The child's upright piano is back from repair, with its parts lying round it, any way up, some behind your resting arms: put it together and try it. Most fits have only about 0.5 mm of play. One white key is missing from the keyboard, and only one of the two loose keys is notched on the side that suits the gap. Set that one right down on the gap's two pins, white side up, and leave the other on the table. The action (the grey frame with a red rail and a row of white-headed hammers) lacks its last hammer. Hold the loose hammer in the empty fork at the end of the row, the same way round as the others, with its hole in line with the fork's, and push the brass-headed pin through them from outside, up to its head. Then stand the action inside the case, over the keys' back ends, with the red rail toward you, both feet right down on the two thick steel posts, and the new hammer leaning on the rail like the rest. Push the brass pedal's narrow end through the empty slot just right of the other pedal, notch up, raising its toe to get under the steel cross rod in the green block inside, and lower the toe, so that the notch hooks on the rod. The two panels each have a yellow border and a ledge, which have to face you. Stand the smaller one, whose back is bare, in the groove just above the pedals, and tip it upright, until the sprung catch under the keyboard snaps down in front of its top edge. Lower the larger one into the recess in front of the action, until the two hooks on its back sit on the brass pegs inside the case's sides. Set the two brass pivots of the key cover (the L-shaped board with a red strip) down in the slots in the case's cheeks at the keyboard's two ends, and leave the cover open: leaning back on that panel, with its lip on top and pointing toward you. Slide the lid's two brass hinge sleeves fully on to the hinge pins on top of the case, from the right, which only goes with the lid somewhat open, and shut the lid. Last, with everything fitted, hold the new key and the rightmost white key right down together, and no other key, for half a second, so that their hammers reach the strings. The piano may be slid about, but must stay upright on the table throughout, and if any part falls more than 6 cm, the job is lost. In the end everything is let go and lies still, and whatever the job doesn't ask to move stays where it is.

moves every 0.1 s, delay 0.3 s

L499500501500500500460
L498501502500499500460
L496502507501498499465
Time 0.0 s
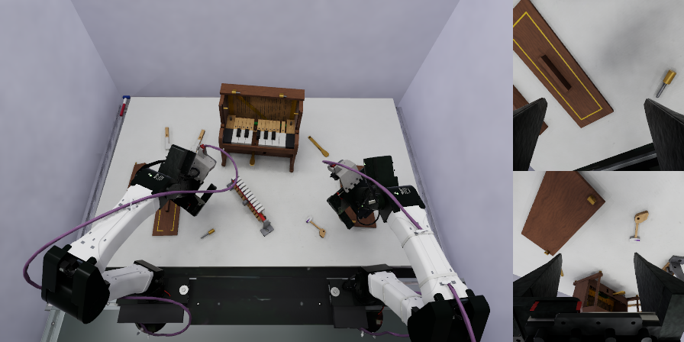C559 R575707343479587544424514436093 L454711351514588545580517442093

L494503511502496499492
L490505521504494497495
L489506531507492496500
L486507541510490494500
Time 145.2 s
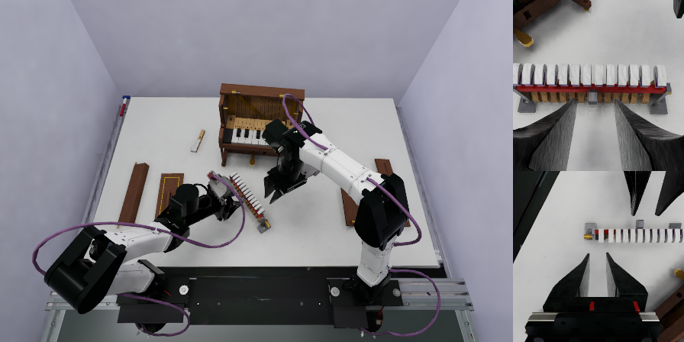C559 R517704348488599491443500582020 L494715355580524555556500417035

L498505501
L498506500
L498505500
hold
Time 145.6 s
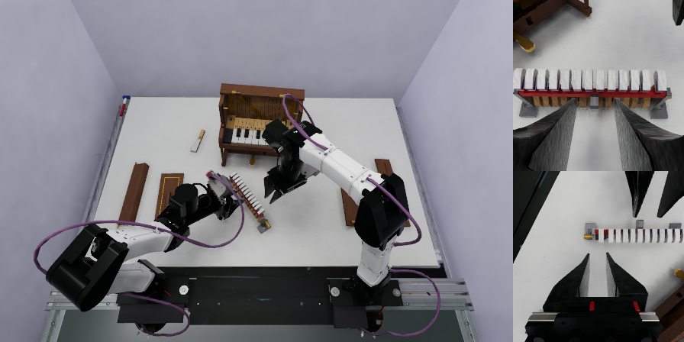C559 R517704348488599491443500582020 L495714355581522555556500417035

L501494502503500498500
L501494502
L501497501
hold
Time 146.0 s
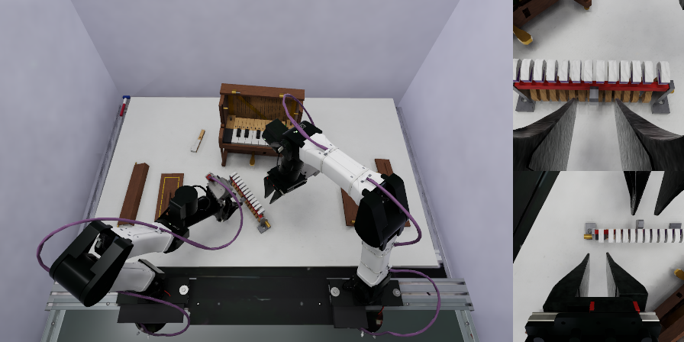C559 R517704348488599491443500582020 L494717355581522555556500417035

hold
L500502500
L500502500
L500502500
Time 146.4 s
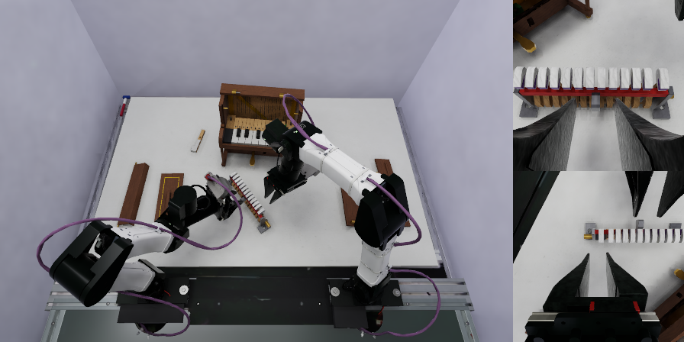C559 R517704348488599491443500582020 L494715355581520555556501417035

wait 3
L500501499
L501502499499501500500
L502504500
L504506502
L507507504
L509506506
L510503508503500498500
L511500508504500497500
L511494508505500496500
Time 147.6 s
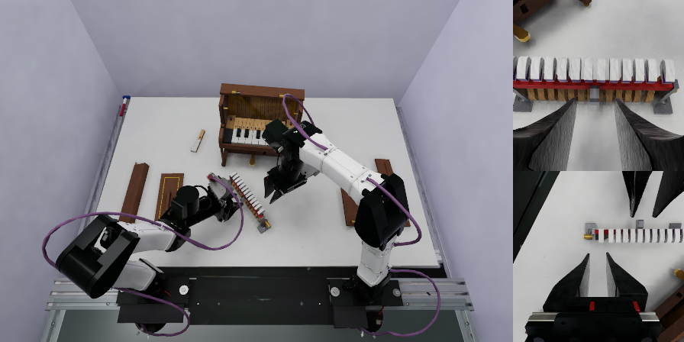C559 R517704348488599491443500582020 L494720355581524554556499417035

L510492508506500496500
L508491507506500496500
L508491506506500497500
L507492505505500497500
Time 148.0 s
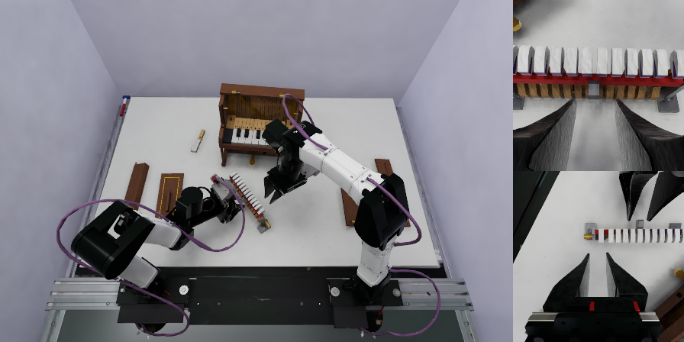C559 R517704348488599491443500582020 L496725356581526553556497417035

L506493504505500497500
L505494504504500498500
L505495503504500498500
L504494503504500498500
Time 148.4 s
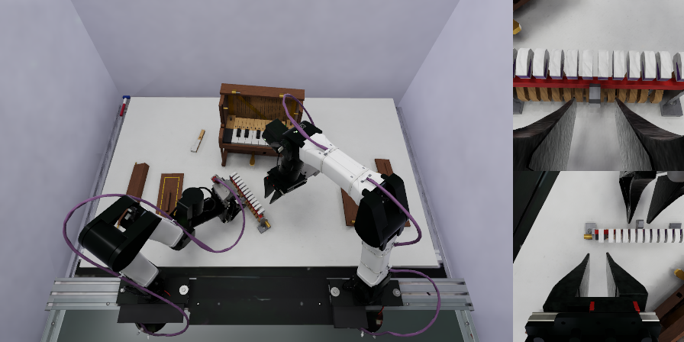C559 R517704348488599491443500582020 L496726357581524554556498417035

L504494502504500498500
L504494502503500499500
L503493501503500499500
L503494501503500499500
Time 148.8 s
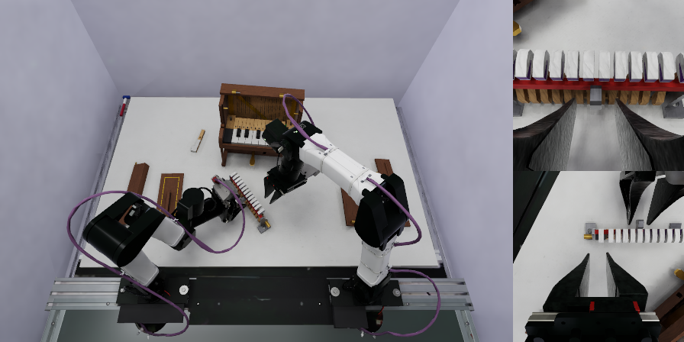C559 R517704348488599491443500582020 L497726357581523554556498417035

L503494501503500499500
L503494501
L502495501
L501497501
